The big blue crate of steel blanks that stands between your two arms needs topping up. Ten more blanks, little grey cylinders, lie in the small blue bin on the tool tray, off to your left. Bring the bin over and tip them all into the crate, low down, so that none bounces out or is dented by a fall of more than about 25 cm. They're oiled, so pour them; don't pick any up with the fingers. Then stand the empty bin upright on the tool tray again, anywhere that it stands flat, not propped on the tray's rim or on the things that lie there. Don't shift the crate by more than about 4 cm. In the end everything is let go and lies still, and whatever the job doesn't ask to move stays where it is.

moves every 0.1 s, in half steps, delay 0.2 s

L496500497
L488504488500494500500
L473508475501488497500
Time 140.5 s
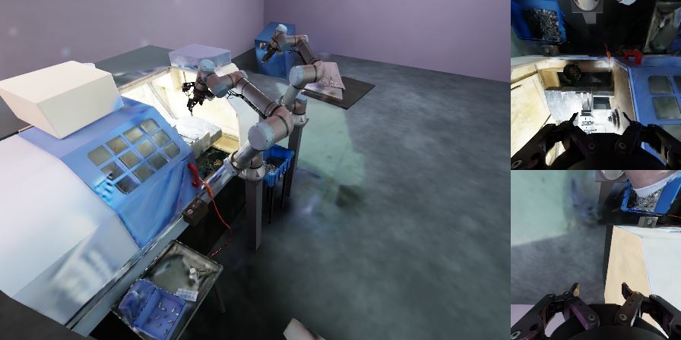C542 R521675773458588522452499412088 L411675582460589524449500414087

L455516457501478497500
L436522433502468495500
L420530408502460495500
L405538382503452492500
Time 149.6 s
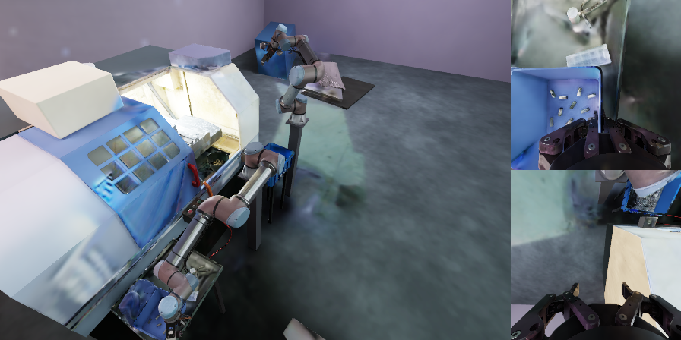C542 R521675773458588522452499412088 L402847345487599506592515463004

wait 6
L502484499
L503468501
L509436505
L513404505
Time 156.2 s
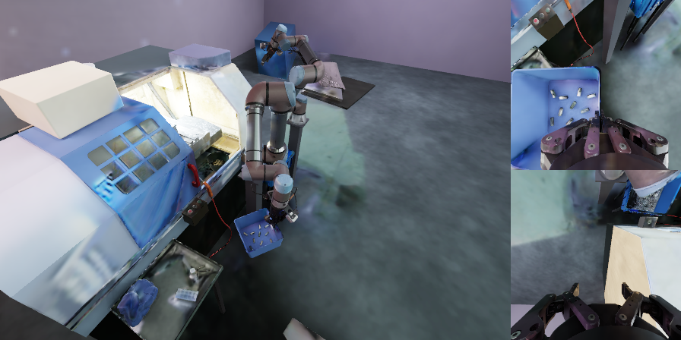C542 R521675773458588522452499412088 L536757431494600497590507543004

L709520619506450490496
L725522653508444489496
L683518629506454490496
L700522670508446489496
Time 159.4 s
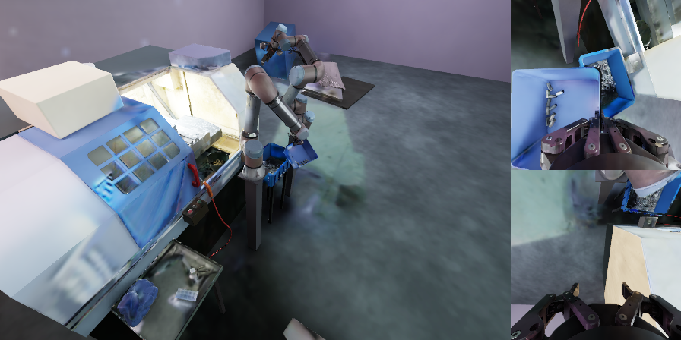C542 R521675773458588522452499412088 L572771627480594528444465575004

L320506596506456508496
L314506588506456508496
L313504577507458510496
L327504561504460509496
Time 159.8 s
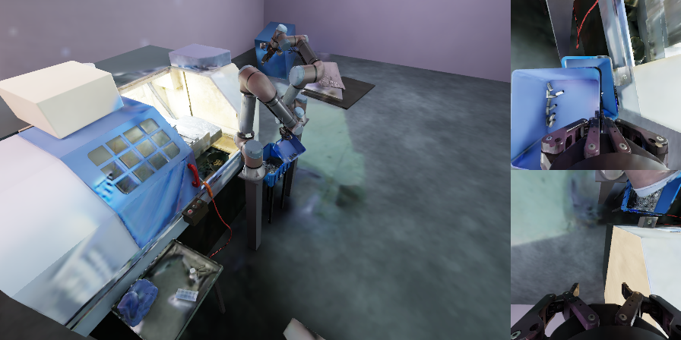C542 R521675773458588522452499412088 L550772640472592526432461562004

L349504546504466509496
L379502534503472507496
L411502523503480505496
L442502513502488504496
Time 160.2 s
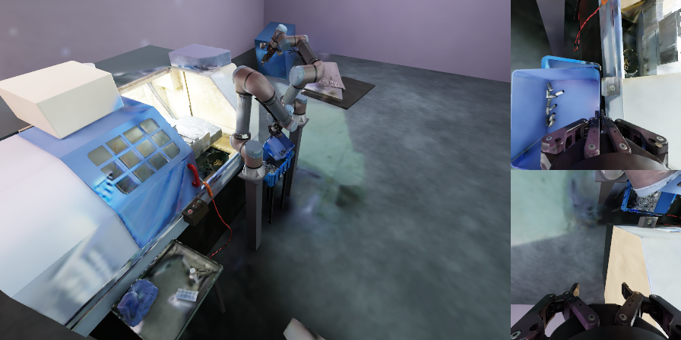C542 R521675773458588522452499412088 L529773648464590523424457548004

L466502508501494502496
L481502502
L492500502
L496500500
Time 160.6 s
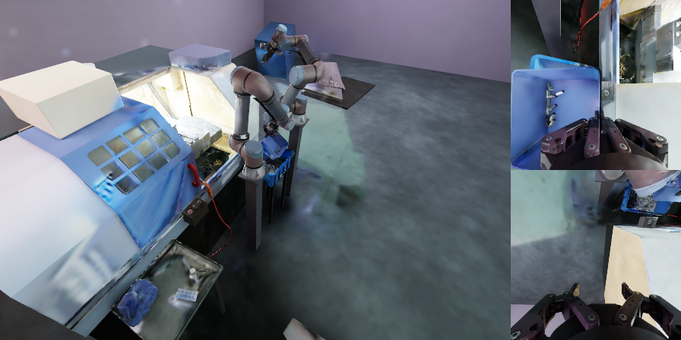C542 R521675773458588522452499412088 L524773649462590522422457545004

hold
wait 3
L498500501507500514496
L498500501517500530496
L498500501525500543496
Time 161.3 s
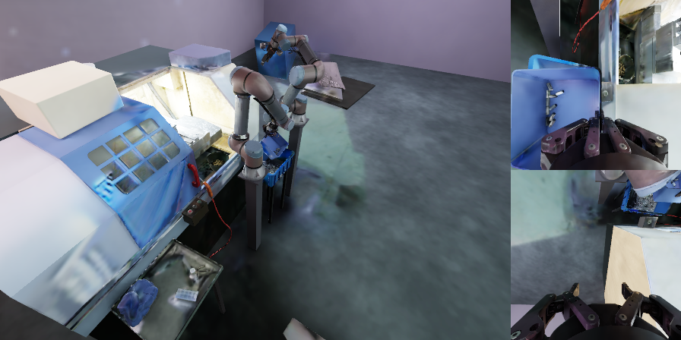C542 R521675773458588522452499412088 L523773649462590522422456545004

L498500501530500552496
L499498503533500555496
L500496504535500559496
L502496504535500559496
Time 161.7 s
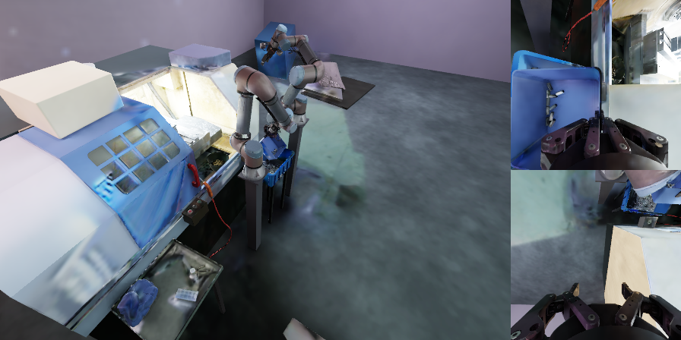C542 R521675773458588522452499412088 L522773649446579530432438540004

L504498503535500559496
L505498502536502560496
L505498502536502560496
L506498499536502560496
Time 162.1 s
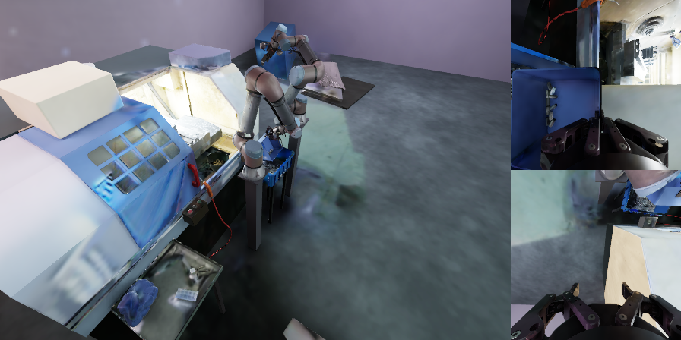C542 R521675773458588522452499412088 L522773650429558540449419529004

L506498499536502560496
L512502497532502558496
L519504493531502554496
L522506491529502550496
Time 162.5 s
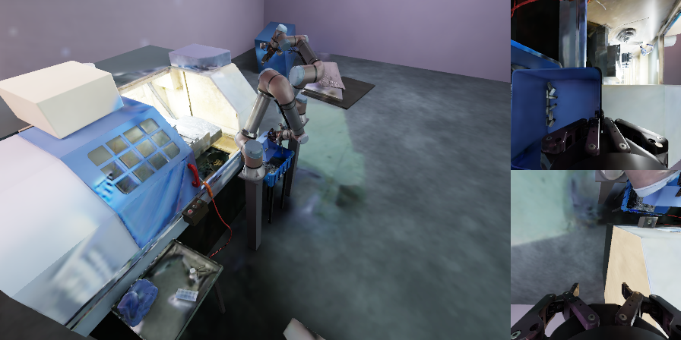C542 R521675773458588522452499412088 L522772650418532547472405516004

L525506488527502547496
L529506486526502545496
L532508483524502541496
L535508481524500540496
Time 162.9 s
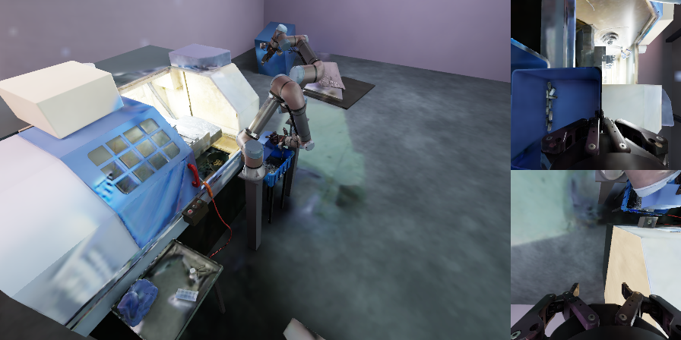C542 R521675773458588522452499412088 L525773648414509550492400504004

L538508477521500539496
L538508477520500537496
L538508477519500535496
L532506480517500530496
